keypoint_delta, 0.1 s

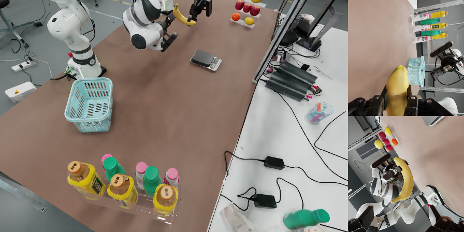R 9 562 1040, 37 23 90, -55 83 2, 88. L 146 642 1226, -40 31 -86, -21 -95 -24, 30. Camera 881, 5 81 58, 100 -7 0

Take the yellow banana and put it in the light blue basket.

R503517520503475491509476512 L492498478503503504489448486
